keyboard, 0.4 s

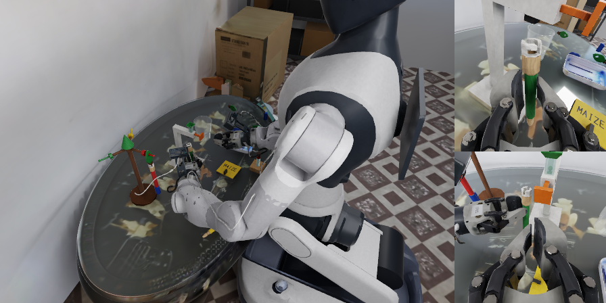R -47 748 846, -95 26 20, 20 0 98, 0. L -149 822 846, -4 2 100, 98 -20 5, 14. Camera 958, 0 69 72, 100 0 0

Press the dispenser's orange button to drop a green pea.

R> a24 f2 w11 L> a2 f1 w32 x14
